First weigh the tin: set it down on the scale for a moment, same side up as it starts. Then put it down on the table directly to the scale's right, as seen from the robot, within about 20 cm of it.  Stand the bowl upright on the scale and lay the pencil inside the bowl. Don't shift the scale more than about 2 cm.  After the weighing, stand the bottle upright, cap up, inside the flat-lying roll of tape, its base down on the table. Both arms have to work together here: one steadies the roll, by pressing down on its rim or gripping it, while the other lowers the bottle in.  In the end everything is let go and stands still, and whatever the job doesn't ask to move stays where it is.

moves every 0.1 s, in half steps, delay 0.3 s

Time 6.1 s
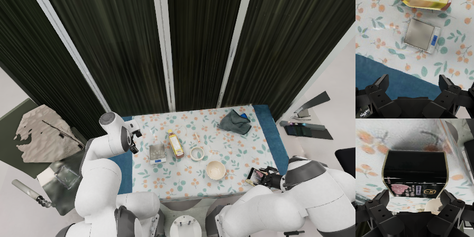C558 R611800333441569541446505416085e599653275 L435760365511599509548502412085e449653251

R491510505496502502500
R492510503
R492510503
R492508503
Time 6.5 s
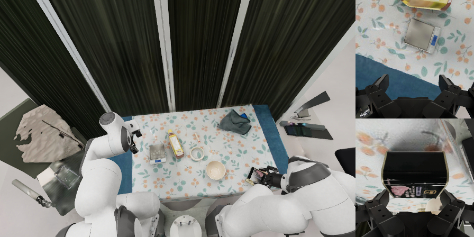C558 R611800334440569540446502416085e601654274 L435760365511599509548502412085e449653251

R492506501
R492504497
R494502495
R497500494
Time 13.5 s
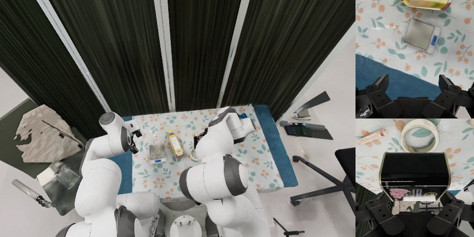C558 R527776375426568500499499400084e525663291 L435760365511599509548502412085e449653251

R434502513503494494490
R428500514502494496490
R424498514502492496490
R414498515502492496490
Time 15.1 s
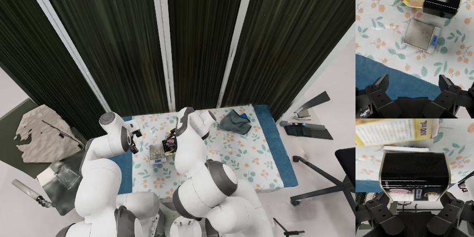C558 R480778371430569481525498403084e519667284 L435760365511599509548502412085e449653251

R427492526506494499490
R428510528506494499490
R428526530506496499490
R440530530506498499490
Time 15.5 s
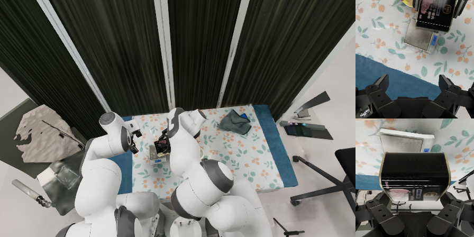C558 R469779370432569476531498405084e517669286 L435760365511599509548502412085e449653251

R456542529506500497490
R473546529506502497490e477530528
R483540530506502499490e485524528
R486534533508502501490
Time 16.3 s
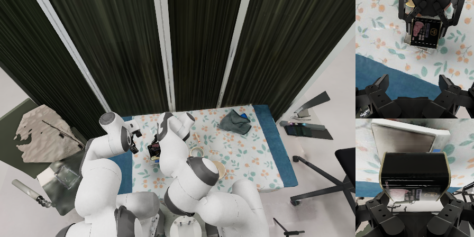C558 R459792370434570472535495407084e509678290 L435760365511599509548502412085e449653251

R485502527510500503490
R485500527510500503490
R485498527510502503490
R487498527510502503490
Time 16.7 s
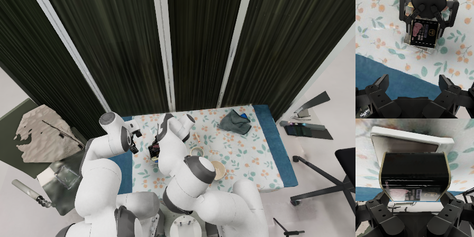C558 R459796370434570472535495406084e508680292 L435760365511599509548502412085e449653251

R487500525510500503490
R489500523510500501490
R489500523510500501490
R489500523508500501490
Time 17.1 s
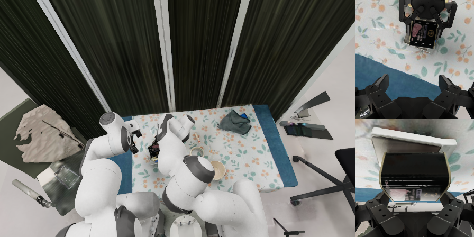C558 R459797371434570472535496406084e507681292 L435760365511599509548502412085e449653251

R489500523508500501490
R489500523508500501490
R492500521508500501490
R496500516506502499490
R499498510
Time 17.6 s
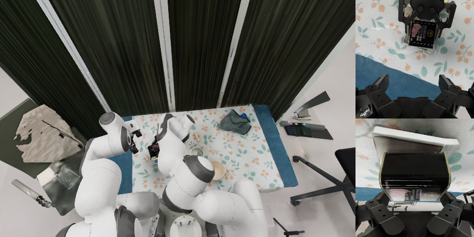C558 R458797371433569473535497406084e507681293 L435760365511599509548502412085e449653251

R500498504
hold
hold
R500498496
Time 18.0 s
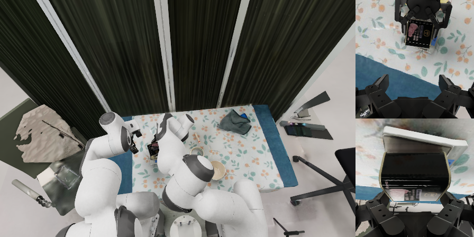C558 R457797374433570475535500406084e507682293 L435760365511599509548502412085e449653251

R500498496
R500498496
R500498496
R500498496
R500496496
R500496496
R502496496500500500514
R502498496
R502498496
R502496496
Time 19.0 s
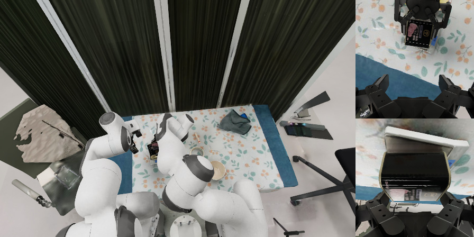C558 R457797374434571475535500406084e507682293 L435760365511599509548502412085e449653251

R502496498
R504498498
R504498496
R502498496
R502498496
hold
R500490498
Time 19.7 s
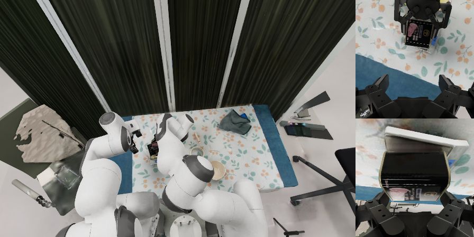C558 R457797374434571476534500406085e507682293 L435760365511599509548502412085e449653251

R500480498
R500468498
R500460498
R500454496
R502452496
R502456496
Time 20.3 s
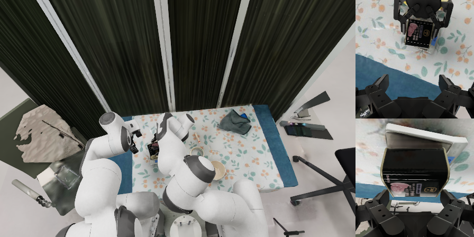C558 R457795374433570476534501406085e508680292 L435760365511599509548502412085e449653251

R504460496
R504476496e522478502
R504488496e516484504
R504498498
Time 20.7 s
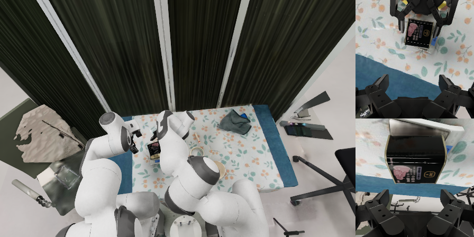C558 R457788374432570476534501406085e510677290 L435760365511599509548502412085e449653251

R504502498
R504504500
R504506502
R500504502
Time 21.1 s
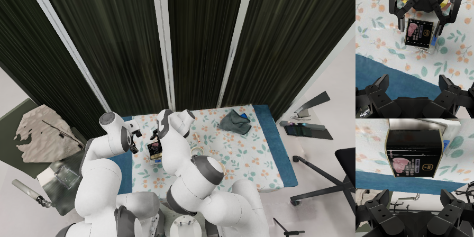C558 R457785374432569476534500406085e512674290 L435760365511599509548502412085e449653251

hold
hold
hold
R500498504
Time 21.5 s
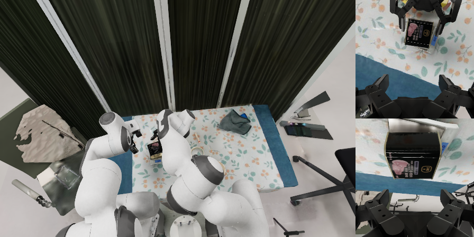C558 R458785373433570476534500406085e513674290 L435760365511599509548502412085e449653251

R499498506
R499498506
R498500504
hold
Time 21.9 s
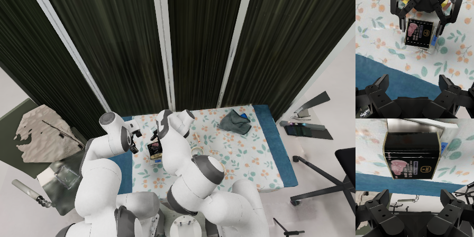C558 R457786373433570475534500406085e513674290 L435760365511599509548502412085e449653251

hold
hold
hold
hold
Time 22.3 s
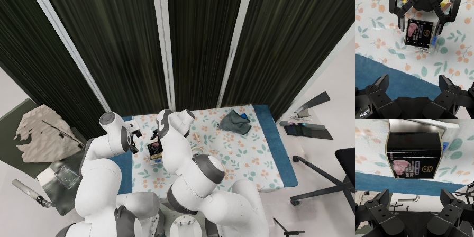C558 R457785374433570476534500406085e513674291 L435760365511599509548502412085e449653251

hold
Re518486516
Re539472530
Re559458547
R498488500e574450555
R498482500e584448558
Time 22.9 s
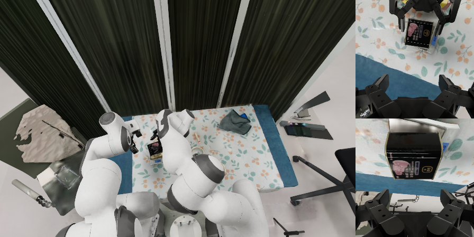C558 R457786374434571475535500406085e514673292 L435760365511599509548502412085e449653251

R498480498e588452558
R500488496e588460558
R503498494e584470558
R505508491e580480557
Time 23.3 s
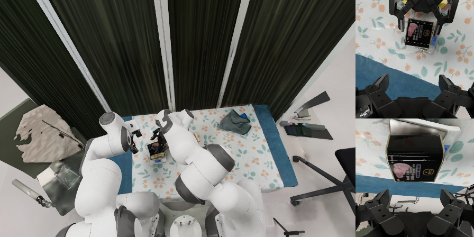C558 R457786374434571475535500406085e522668299 L435760365511599509548502412085e449653251

R507514491
R507514493
R504510496
R498506500
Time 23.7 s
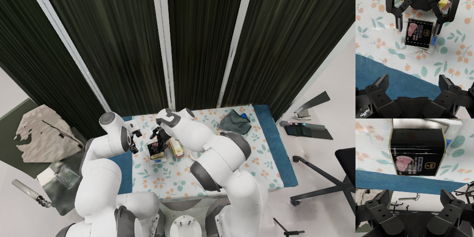C558 R457784374433570475535500406085e534663307 L435760365511599509548502412085e449653251

R496500502
R496498504
R499496506
R499496506
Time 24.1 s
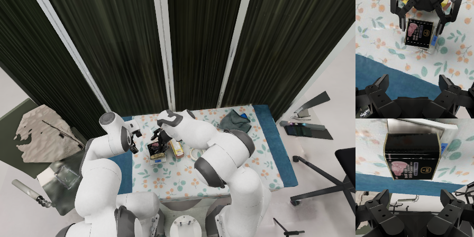C558 R458786373433570475535500406085e537663310 L435760365511599509548502412085e449653251

R499498506
R498498504
hold
hold
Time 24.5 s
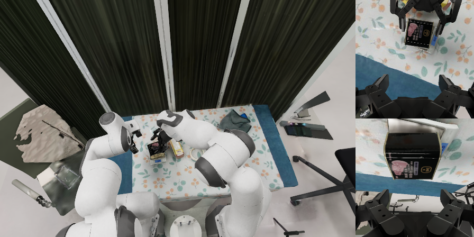C558 R458786373433570475535500406085e538662310 L435760365511599509548502412085e449653251

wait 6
R500496500496506496500
R502488500495512489500
R506480505492522481500
R511472507491530475500
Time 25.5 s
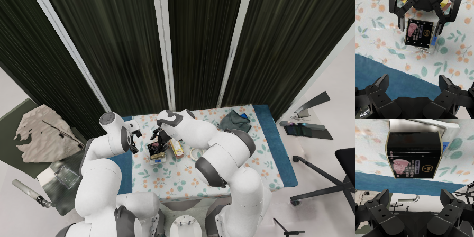C558 R457785374433570476534500406085e538662310 L435760365511599509548502412085e449653251

R523472513489536471500
R534478518487538468500
R548488521487540468500
R556496522485542468500
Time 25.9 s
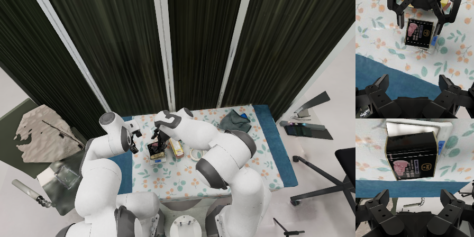C558 R458783375438576479524492403085e538661308 L435760365511599509548502412085e449653251

R558502521486542466500
R558502519486542466500
R556502518486542466500
R554500520488542466500
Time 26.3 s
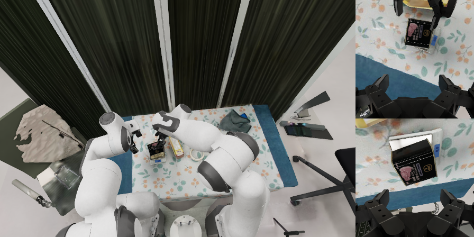C558 R463781380448584484503483401085e540660306 L435760365511599509548502412085e449653251

R552500522487542468500
R550498524487542468500
R547498525485542468500
R547498525483540468500
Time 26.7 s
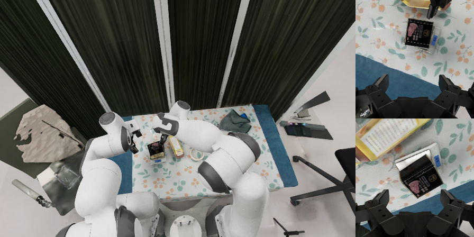C558 R471782384461591487479477405085e540659305 L435760365511599509548502412085e449653251

R546502523482540466500
R547506527482540466500
R543512527482540464500
R541516529482540464500
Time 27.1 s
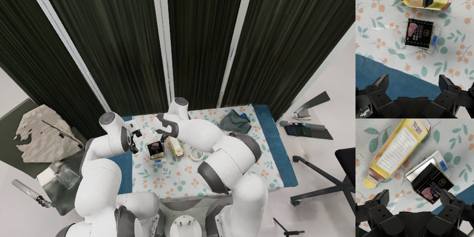C558 R478781388473596489456477413085e540659304 L435760365511599509548502412085e449653251

R535524526482540464500
R532528524482538462500
R524538519482538462500
R517544514482538462500
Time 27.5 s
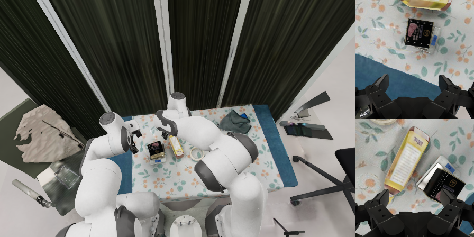C558 R485781391486598485435479426085e537661306 L435760365511599509548502412085e449653251

R509548511484536464500
R505546509485530468500
R503540508489524473500
R503532506490518479500
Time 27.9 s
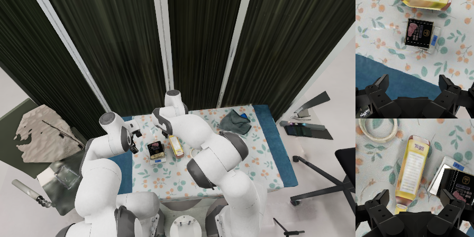C558 R488785393498598478419485443085e531666309 L435760365511599509548502412085e449653251

R503524506492514481500
R504520504492514483500
R504518502492514485500
R504518502491512487500
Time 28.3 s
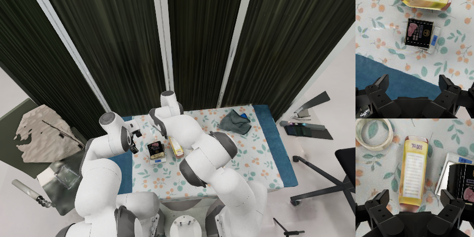C558 R488790393506596473411493454085e525672312 L435760365511599509548502412085e449653251

R504518502493510487500
R504512504495506491500
R504508504495504493500
R504504502494502497500
